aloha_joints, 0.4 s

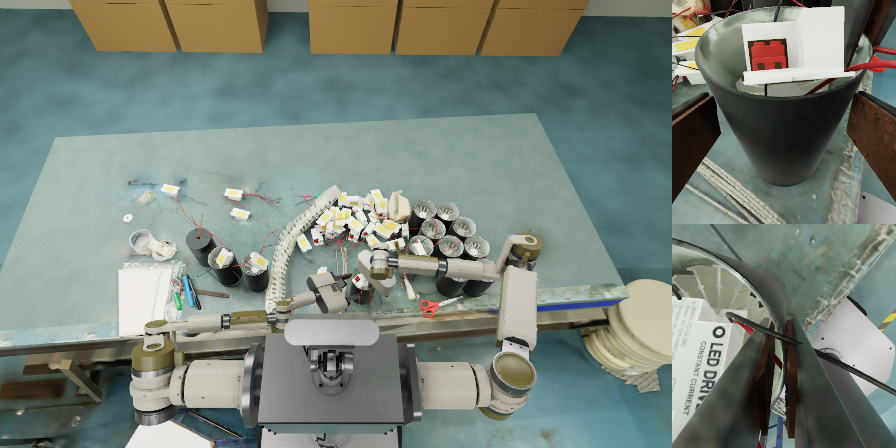R joints -17 67 -105 -107 -89 -47, 389 -145 141, 1 -1 -100, -77 -64 0, 5. L joints 51 66 -102 5 27 -52, 402 -79 129, 43 -78 -46, -88 -48 0, 75. Camera -140 0 1424, 53 -1 -85, 0 -100 1
[0.890, 1.152, -1.776, 0.095, 0.464, -0.900, 0.89, -0.299, 1.175, -1.839, -1.875, -1.547, -0.814, 0.06]

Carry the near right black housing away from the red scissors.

[0.895, 1.152, -1.774, 0.106, 0.462, -0.907, 1.00, -0.302, 1.179, -1.836, -1.878, -1.547, -0.823, 0.20]
